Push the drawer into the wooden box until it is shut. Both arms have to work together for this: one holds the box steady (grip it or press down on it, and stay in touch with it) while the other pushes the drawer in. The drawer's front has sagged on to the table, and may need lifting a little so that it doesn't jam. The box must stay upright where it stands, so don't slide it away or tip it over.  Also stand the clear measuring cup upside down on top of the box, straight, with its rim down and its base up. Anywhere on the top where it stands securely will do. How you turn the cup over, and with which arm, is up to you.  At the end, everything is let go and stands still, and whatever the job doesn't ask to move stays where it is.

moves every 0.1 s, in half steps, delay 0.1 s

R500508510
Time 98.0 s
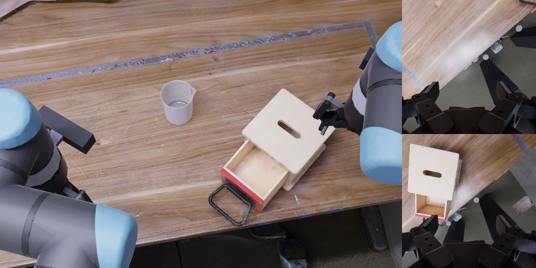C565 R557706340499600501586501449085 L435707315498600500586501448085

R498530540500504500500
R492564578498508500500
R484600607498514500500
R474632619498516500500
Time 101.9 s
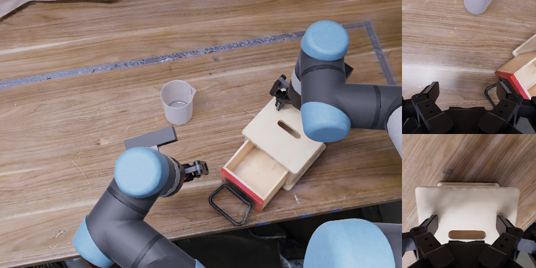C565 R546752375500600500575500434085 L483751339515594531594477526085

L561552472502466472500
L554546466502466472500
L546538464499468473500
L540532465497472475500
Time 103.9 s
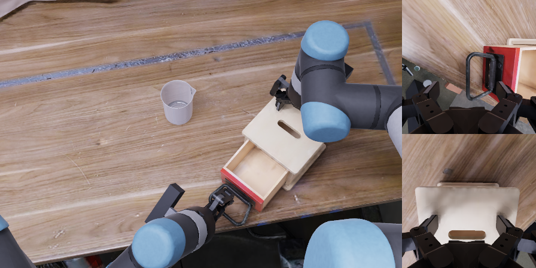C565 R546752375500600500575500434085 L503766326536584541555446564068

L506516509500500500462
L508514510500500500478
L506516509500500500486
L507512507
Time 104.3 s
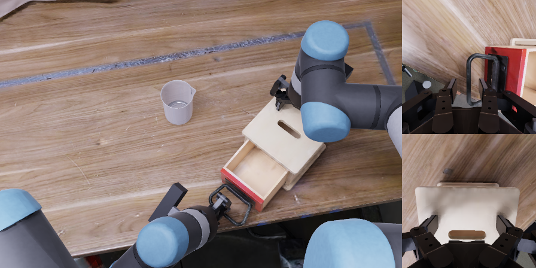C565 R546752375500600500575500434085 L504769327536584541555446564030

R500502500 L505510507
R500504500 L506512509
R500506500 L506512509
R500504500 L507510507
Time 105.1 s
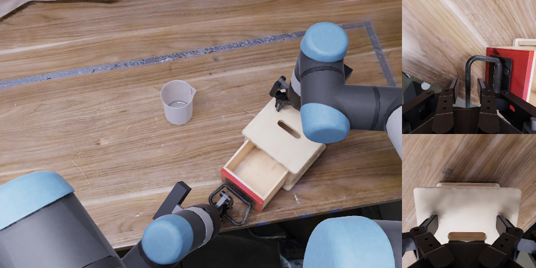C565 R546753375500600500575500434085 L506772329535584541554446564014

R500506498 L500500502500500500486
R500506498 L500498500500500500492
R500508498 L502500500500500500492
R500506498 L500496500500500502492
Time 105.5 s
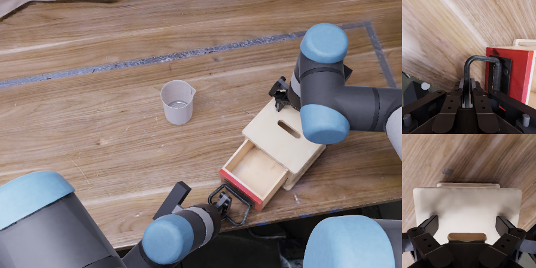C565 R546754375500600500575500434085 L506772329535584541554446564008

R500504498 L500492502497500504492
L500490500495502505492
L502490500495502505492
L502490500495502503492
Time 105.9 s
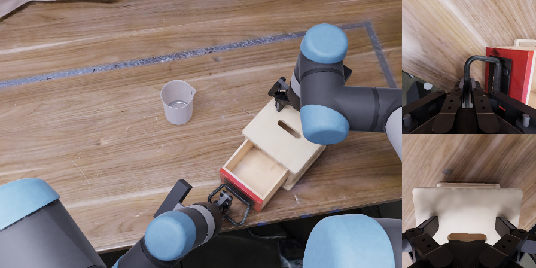C565 R546754375500600500575500434085 L505771329533586538556449565008

L502490502497500504492
L502490502498500502492
L502492502497500504492
L502492502
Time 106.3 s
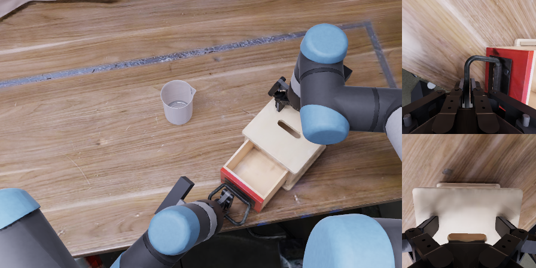C565 R546754375500600500575500434085 L505770329531588537557452566008

L502490502495500503492
L500490500
L500490500496502501492
L500492500498502502493
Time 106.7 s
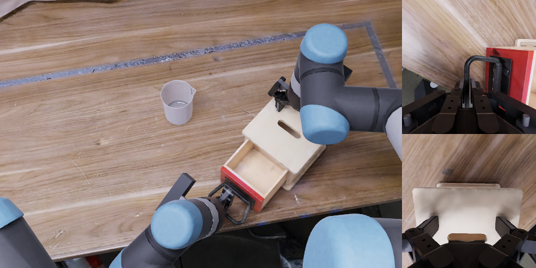C565 R546754375500600500575500434085 L505769329530589534558455567007

L502492502
L502492502497500504493
L502492502
L502492500
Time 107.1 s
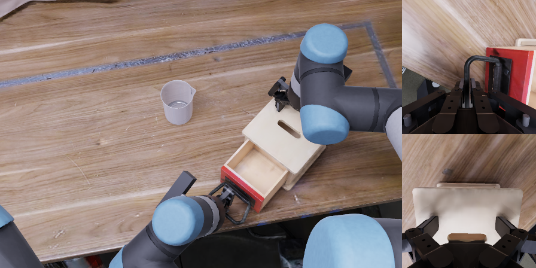C565 R546754375500600500575500434085 L505768329528590532560457568008

L502494500
L502496500
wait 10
L508498510
L517498518
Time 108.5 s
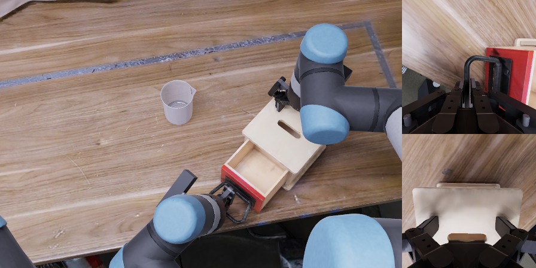C565 R546754375500600500575500434085 L505768329528590532560457568007

L521500525
L518502522
L518502522
L518502522
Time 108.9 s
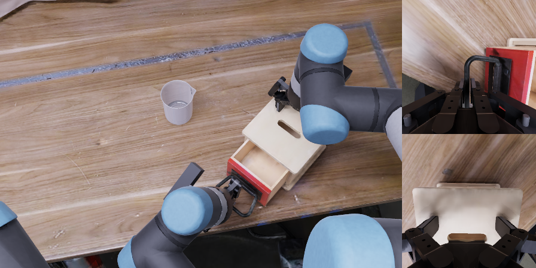C565 R546754375500600500575500434085 L509767334529590533559456568008

L520504524
L516506522
L518506522
L518504522
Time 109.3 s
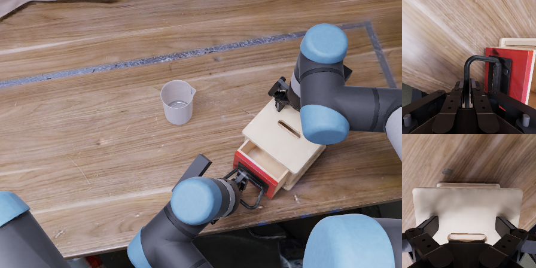C565 R546754375500600500575500434085 L513767338529590533559456568008

L519504526
L516504522
L516506522
L516506520
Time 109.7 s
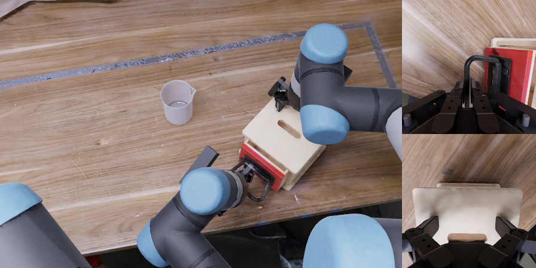C565 R546754375500600500575500434085 L516767342529590533559456568008

L518506522
L516506520
L511506515
L509506514
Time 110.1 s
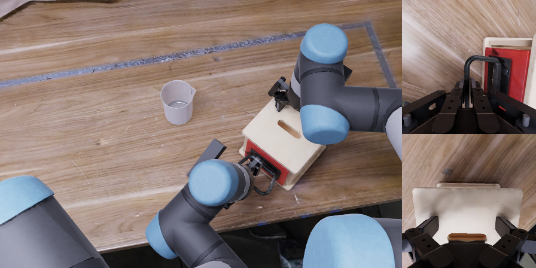C565 R546754375500600500575500434085 L520767346529590533559456568008

L508506512
L506504509
L503506507
L503506507
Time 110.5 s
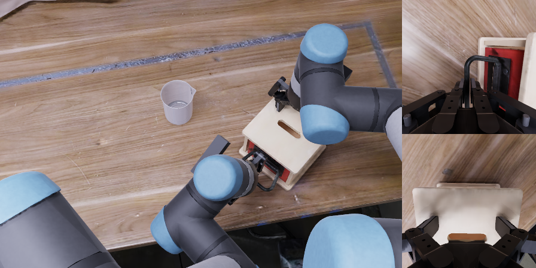C565 R546754375500600500575500434085 L522767347529590533559456568008

L503506507
L503504505
L502504502
L500506502
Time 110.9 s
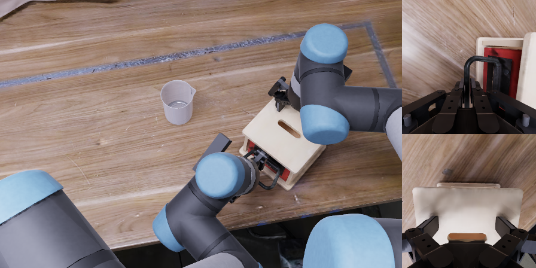C565 R546754375500600500575500434085 L522767348529590533559457568007

L498504500
L498504500
L498504500498500502523
L498504500498500502523
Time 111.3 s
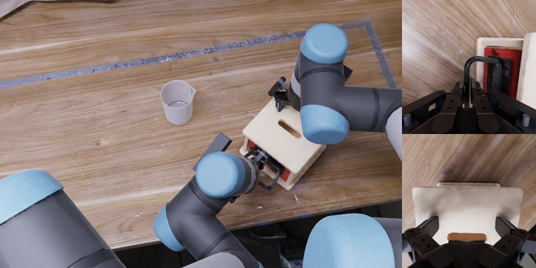C565 R546754375500600500575500434085 L522767348528590533560457568007

L498502500498500502523
L498502500500500500512
L497492495500500500506
L493482493500500500505
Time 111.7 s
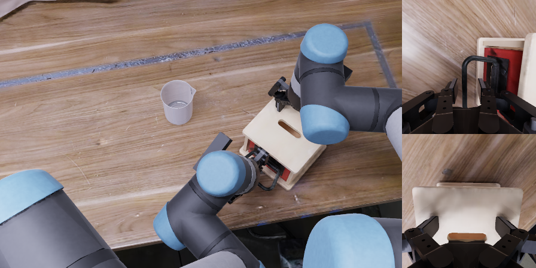C565 R546754375500600500575500434085 L522767348528590532560457568030

L490472490500500500516
L490470490500500500511
L491480492500500500511
L495492495
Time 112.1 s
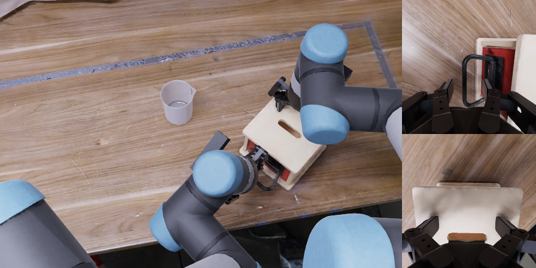C565 R546754375500600500575500434085 L521762347529590532559457568046

L498502498
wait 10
R505484507
R518442530
R536384554
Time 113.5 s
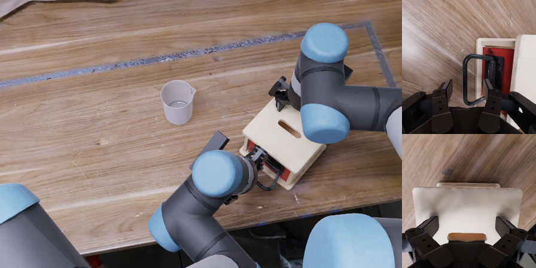C565 R547752376500600500575500434085 L521762347528590532560457568046

R550342563
R549338551
R537378530
R518434514
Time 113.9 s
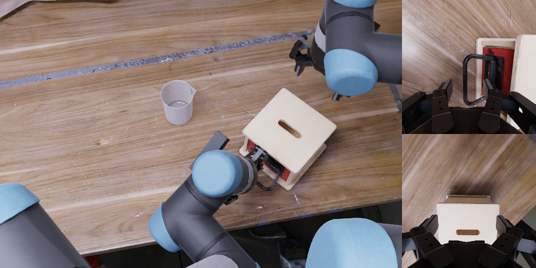C565 R555726385500600499575499434085 L521762347528590532560457568046

R505476505
R500492502
R500492502
R500492502
R500494502
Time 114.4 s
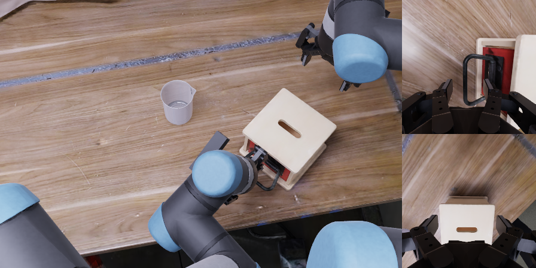C565 R556724386500600499575500434085 L521762347528590532560457568046

hold
hold
L498500502498500502500
L493502505495504503500
L485504511491510502500
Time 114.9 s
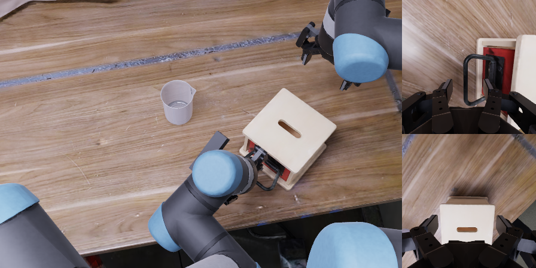C565 R556723386500600500575500434085 L520763347527591531560459568046

L476506520487516502500
L466506526482520500500
L459504530478522500500
L452500535476524495500
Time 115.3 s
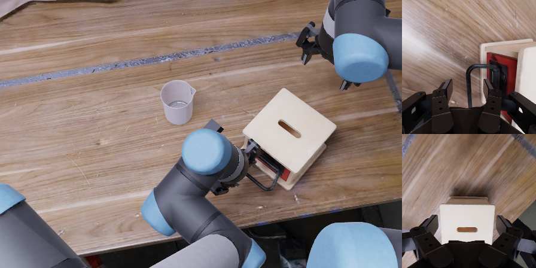C565 R556723386500600500575500434085 L515763350530594518568466565046

L443494537476526489500
L437484540475526483500
L430472543477526475500
L425460546480524469500
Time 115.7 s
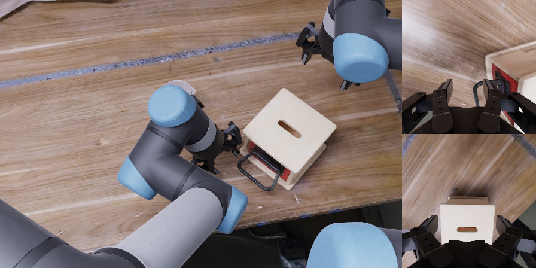C565 R556723386500600500575500434085 L504761357540592498575469558046

L421450549485520464500
L416442550490516461500
L414434554494512458500
L412430553501508455500
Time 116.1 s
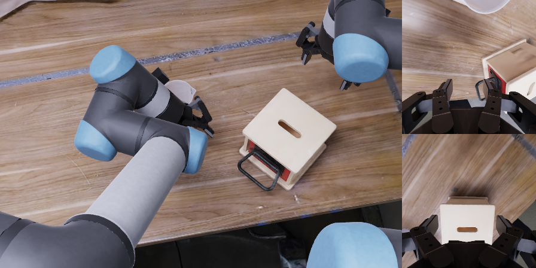C565 R556723386500600500575500434085 L489750365559579486573455552046

L412428553505502456500
L415432548508498461500
L421438545509496467500
L433448537510496471500
